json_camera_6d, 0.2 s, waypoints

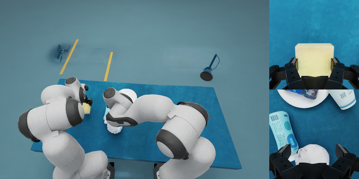R -124 165 1069, 4 45 89, 92 32 -20, 85. L -397 126 1178, 2 56 83, 100 -3 -1, 55. Camera 1134, -1 -57 -82
{"right": {"position": [-0.124, 0.165, 1.069], "rotation": [0.378, -0.834, 0.401, 0.925, 0.322, -0.202], "gripper": 0.085}, "left": {"position": [-0.397, 0.126, 1.178], "rotation": [-0.019, -0.828, 0.560, 1.000, -0.029, -0.008], "gripper": 0.055}}

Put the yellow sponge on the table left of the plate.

{"right": {"position": [-0.160, 0.169, 1.084], "rotation": [0.274, -0.870, 0.409, 0.961, 0.232, -0.149], "gripper": 0.085}, "left": {"position": [-0.420, 0.148, 1.189], "rotation": [0.006, -0.825, 0.565, 1.000, -0.004, -0.018], "gripper": 0.042}}
